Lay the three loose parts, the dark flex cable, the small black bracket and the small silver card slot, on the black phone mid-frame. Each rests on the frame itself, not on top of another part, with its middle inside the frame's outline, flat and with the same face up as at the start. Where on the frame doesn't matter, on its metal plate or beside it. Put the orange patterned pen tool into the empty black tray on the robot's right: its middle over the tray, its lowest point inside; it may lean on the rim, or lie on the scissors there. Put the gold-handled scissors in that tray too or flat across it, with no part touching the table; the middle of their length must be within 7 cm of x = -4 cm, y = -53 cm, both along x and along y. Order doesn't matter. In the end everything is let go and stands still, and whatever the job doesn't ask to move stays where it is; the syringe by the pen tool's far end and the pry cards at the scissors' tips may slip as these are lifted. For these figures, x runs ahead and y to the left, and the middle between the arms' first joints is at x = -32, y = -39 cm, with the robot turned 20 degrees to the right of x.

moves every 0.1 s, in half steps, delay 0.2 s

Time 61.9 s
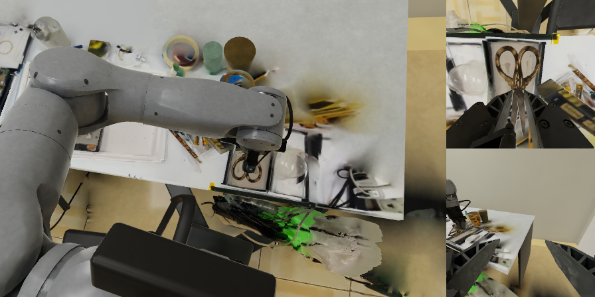C575 R628661249484526595599501516078e573615159 L517705304501600505402500518020e441622304

hold
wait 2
L499508496
L497518492
L495522493
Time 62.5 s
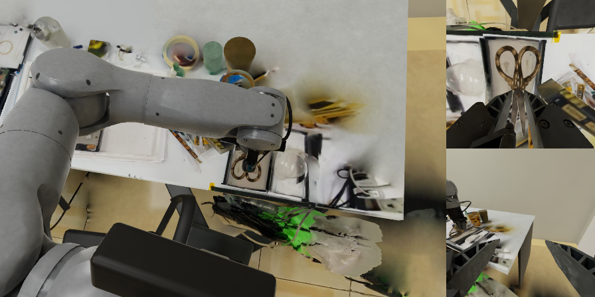C575 R628661249484526595599501516078e573615159 L517706304501600505402500518020e442623304

L497522496e508486509
L500516498e510480512
L497510505
L498504502500500500514
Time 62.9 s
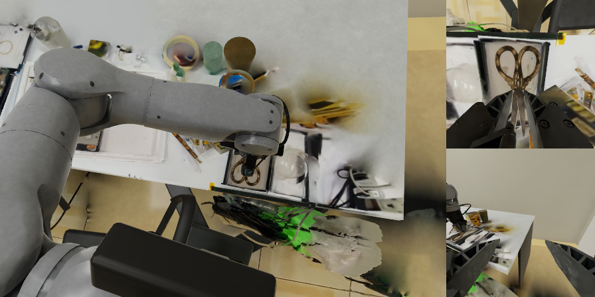C575 R628661249484526595599501516078e573615159 L517710302501600505402500518020e442622304

L500502502500500500506
hold
hold
hold
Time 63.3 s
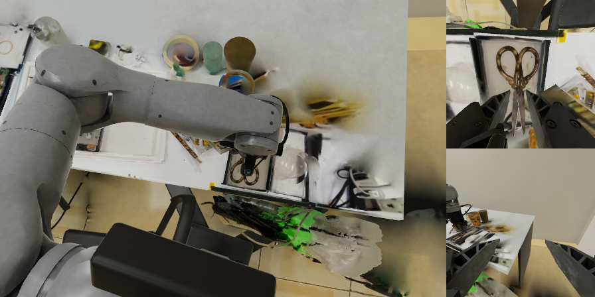C575 R628661249484526595599501516078e573615159 L516711303501600505402500518026e443621305

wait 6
L500478500
L500454500
L496426501
L490408502e485438529
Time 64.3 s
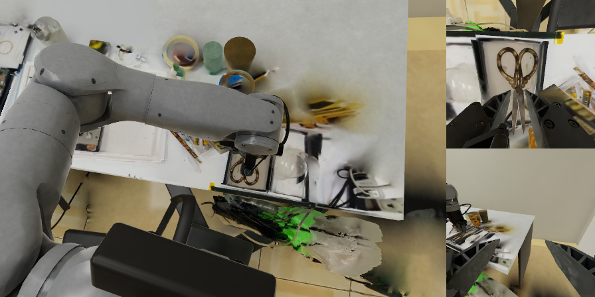C575 R628661249484526595599501516078e573615159 L516707302501600505402500518026e442618306

L476426500500480498500e474438525
L458450504502460500500
L433478492498446500500
L426490487496438499500
